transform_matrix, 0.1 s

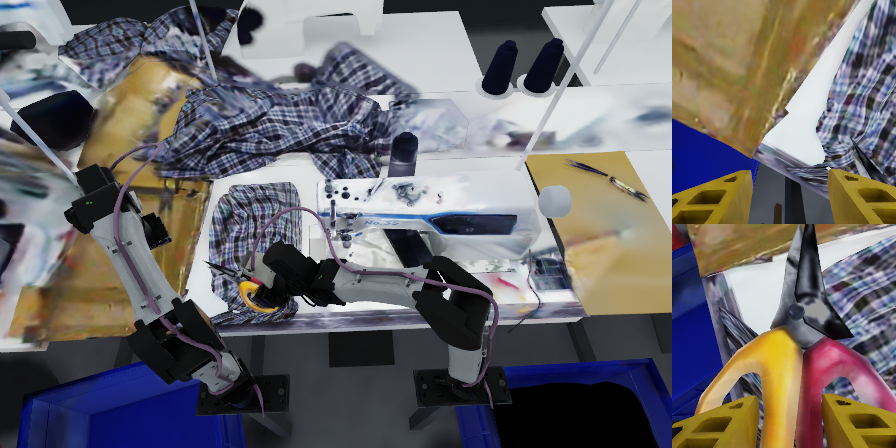R 211 205 134, 25 71 -65, 94 -33 0, 32. L 258 421 260, 28 17 -95, 51 -86 0, 40. Camera -174 21 976, 55 0 -84, -3 -100 -2
right matrix: 0.216 0.943 0.254 0.211 0.618 -0.333 0.712 0.205 0.756 0.004 -0.654 0.134; gripper: 0.032
left matrix: 0.815 0.507 0.280 0.258 0.478 -0.862 0.168 0.421 0.326 -0.003 -0.945 0.260; gripper: 0.040

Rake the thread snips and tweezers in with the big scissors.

right matrix: 0.267 0.906 0.328 0.203 0.578 -0.423 0.698 0.149 0.771 0.004 -0.637 0.172; gripper: 0.000
left gripper: 0.039
